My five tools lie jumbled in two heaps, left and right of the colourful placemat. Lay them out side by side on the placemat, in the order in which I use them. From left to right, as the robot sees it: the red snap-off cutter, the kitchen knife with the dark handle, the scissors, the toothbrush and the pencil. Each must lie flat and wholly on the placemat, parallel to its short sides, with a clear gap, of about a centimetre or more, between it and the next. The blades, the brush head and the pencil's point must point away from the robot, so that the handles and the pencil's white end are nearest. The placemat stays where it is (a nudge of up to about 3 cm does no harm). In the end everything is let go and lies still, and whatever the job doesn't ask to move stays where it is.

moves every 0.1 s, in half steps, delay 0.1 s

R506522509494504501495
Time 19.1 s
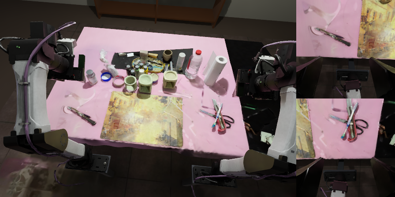C558 R605629338505586551600500491087 L429630354504587550600500491087

R510542518488508501495
R517566529480512502490
R522580536478516503493
R523582540478518503490
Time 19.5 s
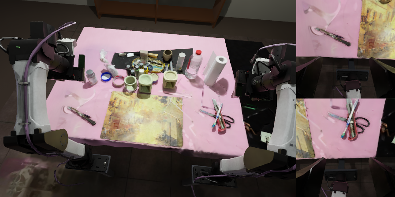C558 R606638341505590543599501487076 L429630354504587550600500491087

R523580538478520503494
R525576540480520502490
R525578538478520503493
R524580534478520503490
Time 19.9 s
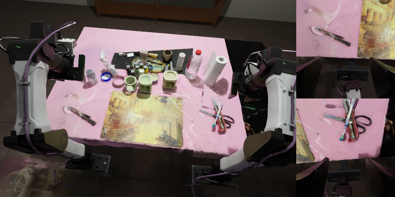C558 R609650348505595532598501480064 L429630354504587550600500491087

R525582531476520503494
R525582529476520503490
R525582529474522504493
R527580529477522505489
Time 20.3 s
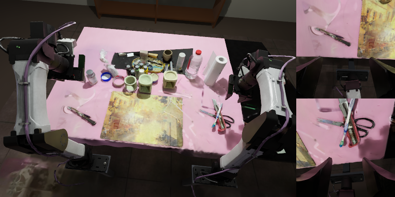C558 R611662353504598521596502473054 L429630354504587550600500491087

R530572532478522505493
R531568532478522505490
R530564532478522505494
R522544518484516503500
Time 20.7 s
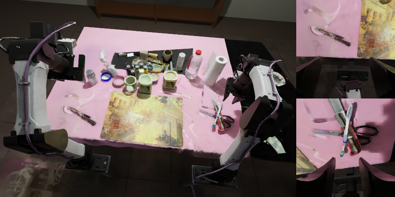C558 R615676360502600509594502465041 L429630354504587550600500491087

R518540506482516504493
R515532503482514504493
R515534505482514504500
R509532494480512504500
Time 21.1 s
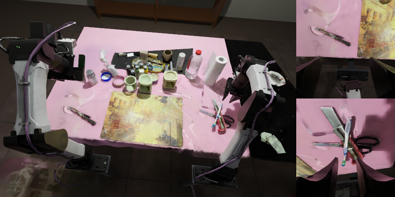C558 R618683365501600506591502459033 L429630354504587550600500491087

R504528483479512507495
R504518483481510506495
R505516485481510506500
R504516481481508506500
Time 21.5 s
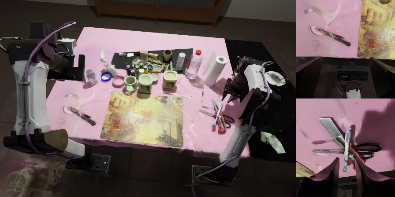C558 R619688368499600502590501456028 L429630354504587550600500491087

R502516479481508506500
R499516476481508506500
R500514480481508506500
R499510478481506506500
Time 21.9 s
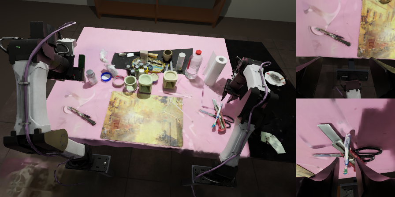C558 R620691369499600500589501454028 L429630354504587550600500491087

R498506474483506506500
R498502470483506506500
R497500468485504505500
R496500470485504505500
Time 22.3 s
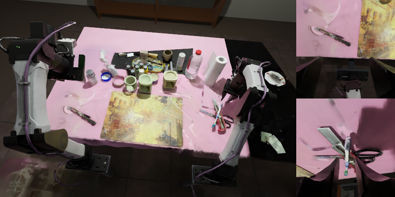C558 R620692370498600499589501454028 L429630354504587550600500491087

R496500470485504505500
R496500472487504505500
R495500478489502504500
R497498486493502504500
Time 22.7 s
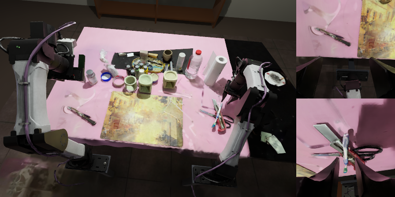C558 R620692367497600495588500452028 L429630354504587550600500491087

R497498495
hold
hold
hold
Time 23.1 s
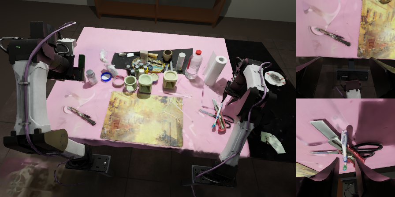C558 R620692365496600491588500452028 L429630354504587550600500491087

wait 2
R500520502 L499522494498490500500
R501538504503500497500 L498544490498478500500
R500556502 L497566484498466498491
R501564506 L495562487504458501491
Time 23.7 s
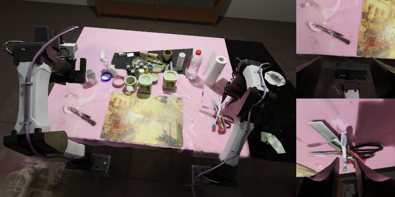C558 R619696364495599489588499452028 L429639352502590544600499498084

R503548516509500496500 L492558491509454502490
R506534519511500496500 L491558498509452502495
R506524517509498496500 L489562498509450502492
R503520512508498498500 L490564500509450502495
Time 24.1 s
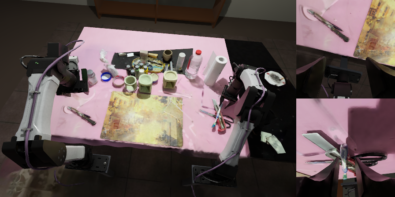C558 R620701365495599491587500451028 L429651348492591540598500519072

R502514510 L491564498509448502492
R501514506 L491562498509448502495
R501510506 L491564496511448502492
R501510504 L489566494508448500495
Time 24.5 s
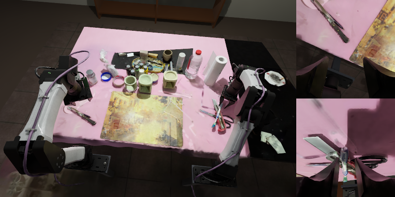C558 R620702365496600492587500451028 L429663345484592535593502538064

R501510504 L489566494508448500492
R501510504 L491564498508448500495
R501508504502498498471 L491566496508450500492
R501504504502498498471 L493568495508450500495
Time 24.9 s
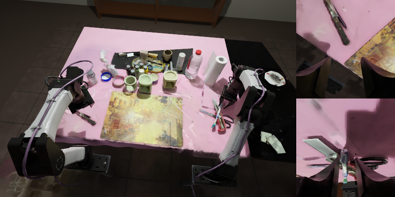C558 R620703365496600492587500451013 L428678342476593528580503560054

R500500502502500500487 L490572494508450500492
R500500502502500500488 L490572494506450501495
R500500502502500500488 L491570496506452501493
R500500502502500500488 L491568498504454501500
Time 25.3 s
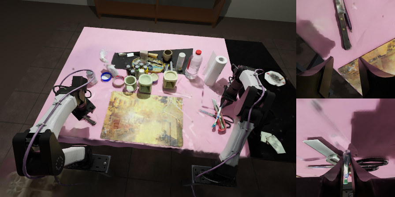C558 R620703366496600493587500451012 L428690339471593521564502577045

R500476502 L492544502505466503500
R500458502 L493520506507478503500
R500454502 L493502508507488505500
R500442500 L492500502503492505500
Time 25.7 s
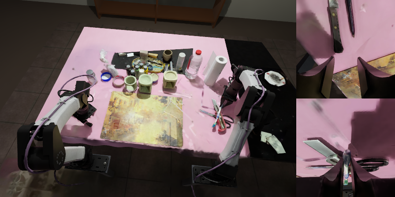C558 R620703366496600494587500451012 L427695340470593520554500584042

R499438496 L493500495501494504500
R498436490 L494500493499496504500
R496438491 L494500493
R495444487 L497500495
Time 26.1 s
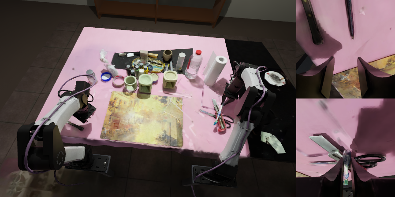C558 R620699368496600495587501451012 L427696340468593519552500585042

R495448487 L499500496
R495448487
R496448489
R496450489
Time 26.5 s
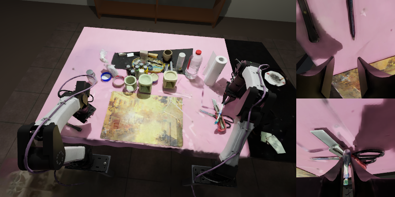C558 R620695367496600494587500451012 L426696340467592519552501585042

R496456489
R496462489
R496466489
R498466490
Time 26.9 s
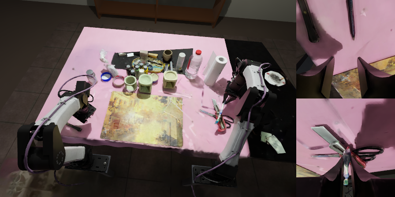C558 R620694367496600494587500451012 L427696340467592519552501585042

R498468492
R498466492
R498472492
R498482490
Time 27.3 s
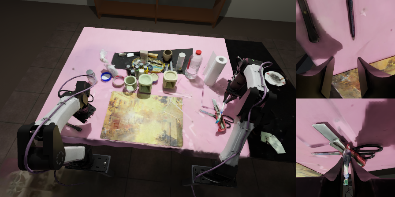C558 R620691367496600494587500451012 L427696340467592519552501585042

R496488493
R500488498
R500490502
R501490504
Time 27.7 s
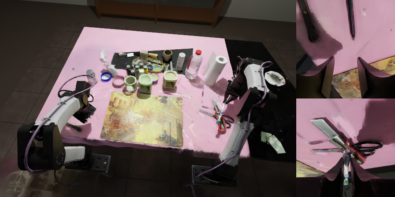C558 R620691366495600492587500451012 L427696340467592519552501585042

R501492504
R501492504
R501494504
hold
